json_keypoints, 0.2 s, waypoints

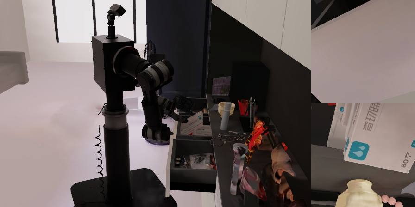R 471 -41 14, 64 -57 -52, -77 -55 -33, 101, tips -110 -46 142, -151 -162 136, -123 -179 134, -98 -199 127. L 483 415 -83, 91 29 -30, 29 -96 -4, 114, tips -112 41 144, -161 174 130, -135 196 130, -109 215 121. Base. Camera -483 -1762 821, 36 87 -34, 92 -38 0
{"right": {"points": [394.9, 27.6, 76.3, 517.3, -7.7, 33.9, 424.9, -74.2, -6.1], "thumb": [-109.7, -45.8, 142.2], "index": [-150.9, -162.0, 136.2], "middle": [-122.9, -179.3, 134.0], "ring": [-97.6, -199.0, 127.0]}, "left": {"points": [374.2, 380.7, -47.3, 502.8, 351.1, -85.8, 464.0, 479.3, -80.7], "thumb": [-111.6, 41.1, 144.2], "index": [-160.7, 174.1, 129.9], "middle": [-135.3, 195.9, 129.6], "ring": [-109.2, 215.3, 121.3]}, "base": [0.0, 0.0, 0.000]}

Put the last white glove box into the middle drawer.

{"right": {"points": [385.8, 10.7, 114.9, 511.2, -17.0, 68.3, 412.2, -93.4, 30.4], "thumb": [-109.9, -43.1, 143.3], "index": [-158.2, -170.0, 132.5], "middle": [-130.9, -189.0, 131.1], "ring": [-105.1, -208.5, 123.5]}, "left": {"points": [374.1, 380.9, -47.3, 502.6, 351.1, -85.9, 464.0, 479.4, -80.6], "thumb": [-111.7, 41.4, 144.1], "index": [-160.5, 173.9, 130.0], "middle": [-135.2, 195.7, 129.7], "ring": [-108.6, 214.6, 121.7]}, "base": [0.0, 0.0, -0.001]}
